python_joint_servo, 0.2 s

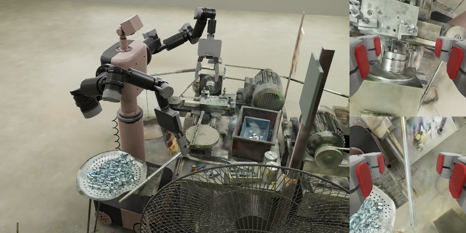R joints 23 74 132 79 -60 46 -17, 394 -213 189, 21 9 -97, 87 -47 14, 106. L joints -23 46 134 74 67 137 14, 381 376 318, 4 -32 -95, -95 -31 6, 106. Camera 851 -1469 1318, -29 77 -56, 94 35 0
right.servo_j([0.407, 1.299, 2.306, 1.381, -1.055, 0.807, -0.292])
right.gripper.move(0.106)
left.servo_j([-0.399, 0.811, 2.342, 1.287, 1.164, 2.399, 0.237])
left.gripper.move(0.106)

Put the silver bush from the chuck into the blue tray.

left.servo_j([-0.440, 0.980, 2.469, 1.225, 1.250, 2.400, 0.328])
